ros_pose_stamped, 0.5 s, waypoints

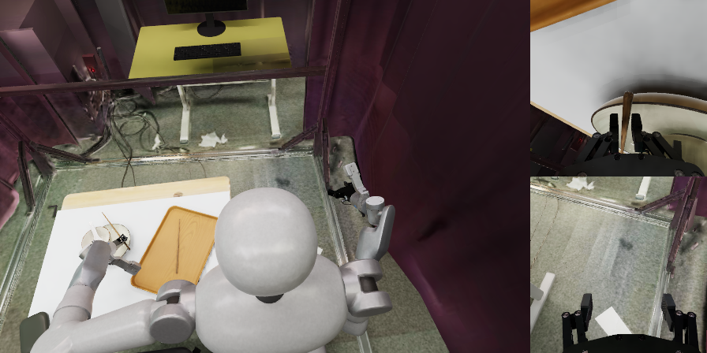R 462 -329 162, 77 22 -60, 27 -96 -1, 69. L 382 584 39, 55 5 -83, -58 74 -34, 13. Camera -161 12 1260, 54 -4 -84, -11 -99 -2
right_pose: {position: {x: 0.4618, y: -0.3294, z: 0.1623}, orientation: {x: -0.887, y: -0.120, z: -0.442, w: 0.065}}
right_gripper: {position: 0.0694}
left_pose: {position: {x: 0.3815, y: 0.5841, z: 0.0387}, orientation: {x: -0.350, y: 0.891, z: -0.083, w: 0.277}}
left_gripper: {position: 0.0127}

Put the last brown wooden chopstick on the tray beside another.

left_pose: {position: {x: 0.3827, y: 0.5834, z: 0.0428}, orientation: {x: -0.351, y: 0.890, z: -0.084, w: 0.279}}
left_gripper: {position: 0.0000}
